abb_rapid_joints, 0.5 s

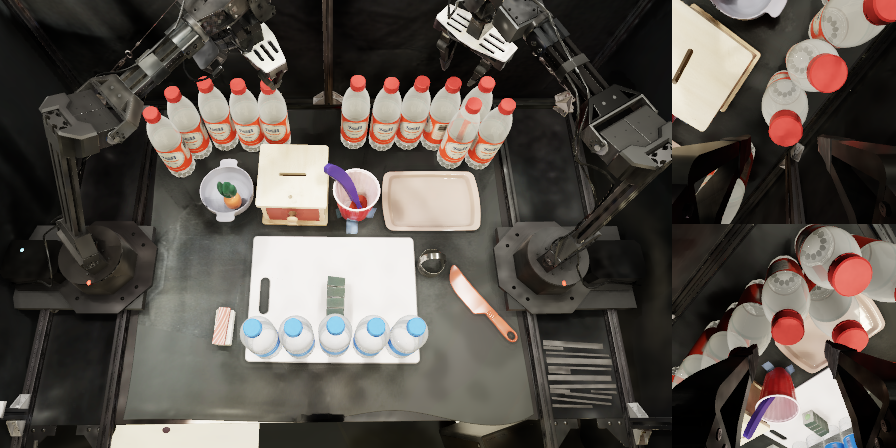R joints -60 6 -11 1 94 73, 330 -262 256, 0 1 -100, -66 -75 -1, 52. L joints 42 24 -37 1 102 -174, 324 117 251, 0 0 -100, 82 58 0, 51. Camera -291 -10 1020, 37 -1 -93, 0 -100 1
T_ROB_R: MoveAbsJ [-60.0,5.9,-10.9,1.2,94.5,72.6], vmax, fine, tool0;
T_ROB_R: g_MoveTo 51.8;
T_ROB_L: MoveAbsJ [42.0,23.6,-37.0,0.7,102.4,-173.8], vmax, fine, tool0;
T_ROB_L: g_MoveTo 50.6;

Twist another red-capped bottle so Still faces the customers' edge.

T_ROB_R: MoveAbsJ [-59.9,6.6,-11.2,0.8,94.9,72.4], vmax, fine, tool0;
T_ROB_R: g_MoveTo 51.9;
T_ROB_L: MoveAbsJ [41.9,23.8,-37.0,0.6,102.4,-173.8], vmax, fine, tool0;
T_ROB_L: g_MoveTo 51.2;
